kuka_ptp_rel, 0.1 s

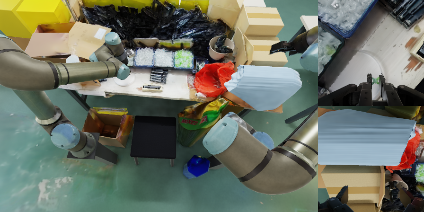R joints 45 -126 110 -94 -70 -40, 378 -529 424, 48 3 -88, -1 100 3, 88. L joints 52 -78 116 -134 -92 197, 491 255 87, 6 -8 -100, -81 -59 0, 15. Camera -189 0 972, 44 3 -90, 5 -100 -1

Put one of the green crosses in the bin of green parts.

L: PTP_REL {A1 -0.16, A2 0.39, A3 0.06, A4 -0.17, A5 0.29, A6 -0.30}
L: GRIP(0.4)
